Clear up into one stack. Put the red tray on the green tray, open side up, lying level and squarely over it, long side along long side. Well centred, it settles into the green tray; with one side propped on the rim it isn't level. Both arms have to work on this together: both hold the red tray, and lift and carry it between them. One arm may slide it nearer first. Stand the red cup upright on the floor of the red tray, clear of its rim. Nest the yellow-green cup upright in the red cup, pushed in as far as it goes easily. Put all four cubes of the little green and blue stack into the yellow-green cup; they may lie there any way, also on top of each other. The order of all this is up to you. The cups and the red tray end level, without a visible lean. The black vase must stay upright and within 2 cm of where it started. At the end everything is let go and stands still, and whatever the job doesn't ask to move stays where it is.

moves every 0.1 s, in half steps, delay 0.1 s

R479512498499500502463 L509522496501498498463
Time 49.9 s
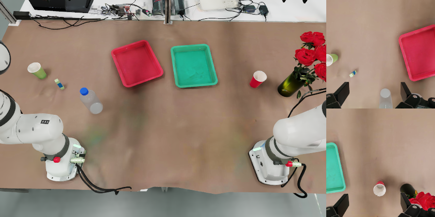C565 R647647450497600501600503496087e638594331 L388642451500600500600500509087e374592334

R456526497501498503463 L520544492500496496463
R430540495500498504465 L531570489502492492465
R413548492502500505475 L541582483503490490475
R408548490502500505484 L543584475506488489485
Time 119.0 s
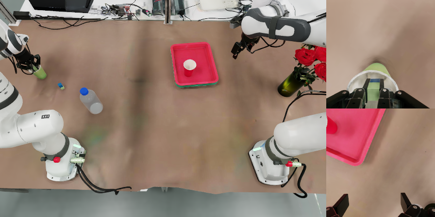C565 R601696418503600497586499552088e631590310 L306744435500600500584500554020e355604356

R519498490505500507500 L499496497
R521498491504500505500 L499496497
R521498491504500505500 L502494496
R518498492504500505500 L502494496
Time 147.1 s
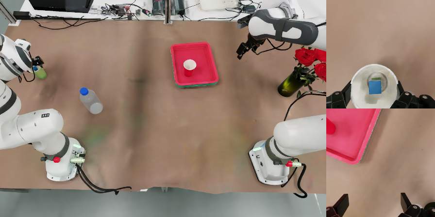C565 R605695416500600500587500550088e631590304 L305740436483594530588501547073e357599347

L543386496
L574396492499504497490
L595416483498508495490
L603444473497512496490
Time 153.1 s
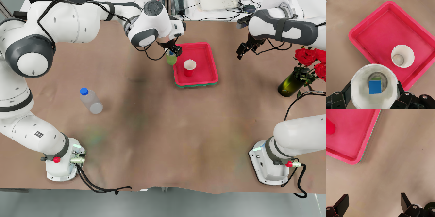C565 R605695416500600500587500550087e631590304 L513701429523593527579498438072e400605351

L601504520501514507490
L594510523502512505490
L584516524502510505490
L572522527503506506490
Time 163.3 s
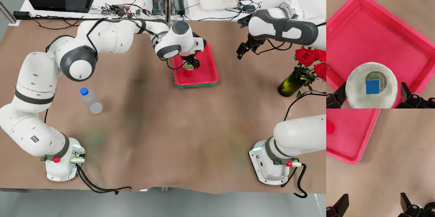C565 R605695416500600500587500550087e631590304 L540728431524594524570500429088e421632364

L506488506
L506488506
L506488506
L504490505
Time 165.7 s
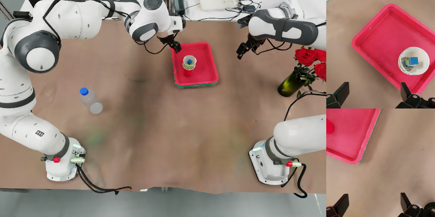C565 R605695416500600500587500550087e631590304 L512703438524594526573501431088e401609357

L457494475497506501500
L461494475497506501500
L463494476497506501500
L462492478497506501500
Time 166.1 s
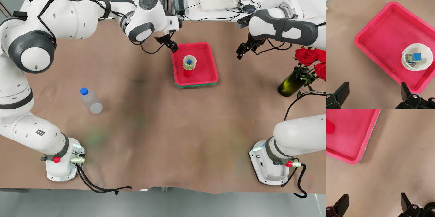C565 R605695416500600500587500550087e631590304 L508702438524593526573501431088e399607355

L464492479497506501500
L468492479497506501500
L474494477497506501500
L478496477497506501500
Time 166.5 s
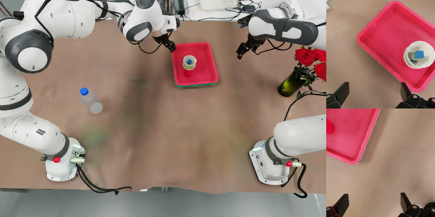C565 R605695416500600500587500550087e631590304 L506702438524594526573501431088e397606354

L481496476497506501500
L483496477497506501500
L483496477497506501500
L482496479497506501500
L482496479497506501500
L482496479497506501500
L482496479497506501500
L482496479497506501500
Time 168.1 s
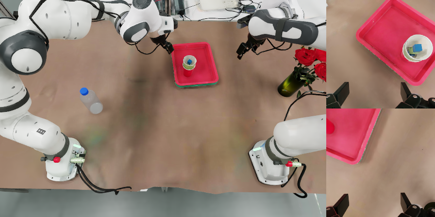C565 R605695416500600500587500550087e631590304 L503701435524594525571501429088e396603352

hold
hold
hold
hold
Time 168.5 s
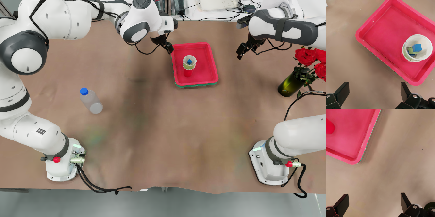C565 R605695416500600500587500550087e631590304 L503701435524594525571500429088e396603352

hold
hold
hold
hold
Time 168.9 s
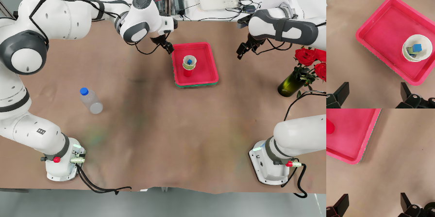C565 R605695416500600500587500550087e631590304 L503701435524594525571500429088e396603352

hold
hold
hold
hold
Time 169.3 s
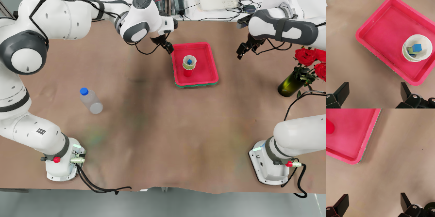C565 R605695416500600500587500550087e631590304 L503701435524594525571500429088e396603352

done
